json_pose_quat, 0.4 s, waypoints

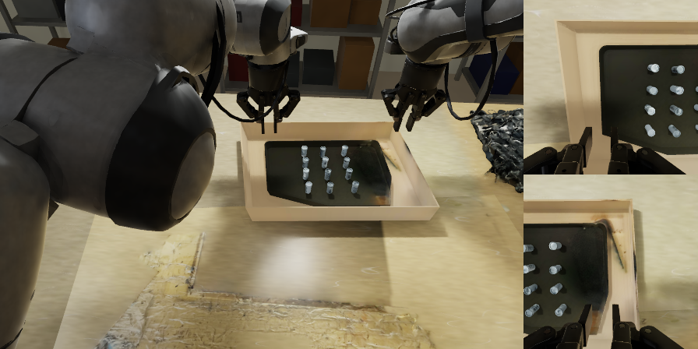R 679 -323 166, 2 1 -100, -5 -100 -1, 24. L 691 -21 165, 0 -4 -100, -5 -100 4, 23. Camera 14 34 706, 70 -4 -72, -6 -100 0
{"right": {"position": [0.679, -0.323, 0.166], "rotation": [0.004, -1.000, 0.026, -0.009], "gripper": 0.024}, "left": {"position": [0.691, -0.021, 0.165], "rotation": [0.020, 0.999, -0.027, 0.001], "gripper": 0.023}}

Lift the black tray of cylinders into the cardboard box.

{"right": {"position": [0.678, -0.321, 0.164], "rotation": [0.012, -1.000, 0.019, -0.002]}, "left": {"position": [0.690, -0.019, 0.165], "rotation": [0.008, 1.000, -0.019, -0.002], "gripper": 0.024}}
